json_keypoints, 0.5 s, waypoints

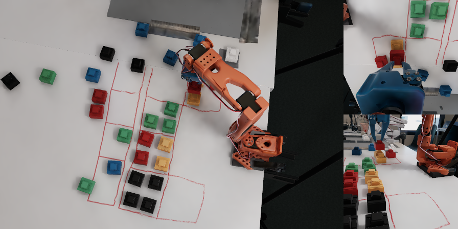R 151 -126 82, -3 -1 -100, 100 -4 -3, 15. Camera 150 212 896, 4 -29 -96, -99 -15 0
{"arm": {"points": [154.8, -125.5, 202.4, 133.7, -125.5, 83.0, 168.3, -126.9, 81.9]}}

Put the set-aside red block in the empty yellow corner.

{"arm": {"points": [107.2, -113.8, 185.4, 93.7, -113.8, 65.8, 113.7, -115.0, 65.2]}}
